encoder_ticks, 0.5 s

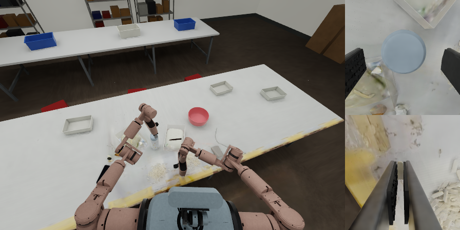R joints -27 107 20 -55 53 96 -30, 372 -4 44, 0 0 -100, 99 10 0, 5. L joints -155 -98 124 -58 -33 109 17, 596 224 222, 8 -11 -99, -82 -57 0, 82. Camera -49 70 1206, 65 1 -76, 3 -100 2
1737,3264,2272,1418,2647,3140,1704,5,282,928,3459,1386,1672,3292,2237,82

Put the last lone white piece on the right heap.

1755,3219,2378,1569,2596,3091,1624,2,282,928,3459,1386,1672,3292,2237,82
